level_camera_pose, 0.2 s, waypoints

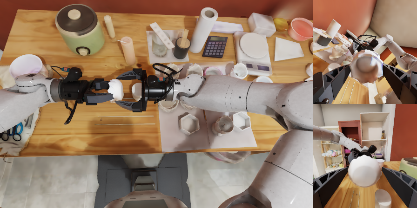R -91 518 234, -100 0 -3, -3 3 100, 87. L -110 519 232, 100 1 3, 2 -64 -77, 79. Camera 721, 6 94 34, 100 -7 0
R477629309400500497497503600087 L473630308600501503502436423079

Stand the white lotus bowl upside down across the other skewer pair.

R475630308400501497497503600057 L473630308600501503503436423057
